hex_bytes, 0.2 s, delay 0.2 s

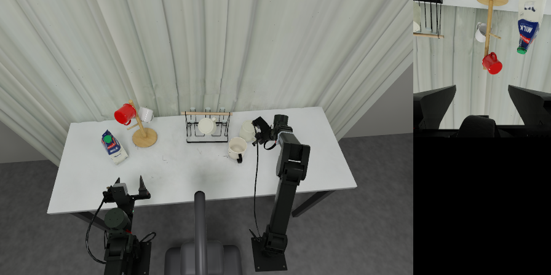R 274 1032 648, -35 81 47, -80 0 -60, 15. L -289 855 336, -6 8 99, -99 9 -7, 84. Camera 1111, 1 85 53, 100 -1 0

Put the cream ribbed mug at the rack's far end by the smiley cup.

8077FF80D7FD807801FFF800800800800800800000
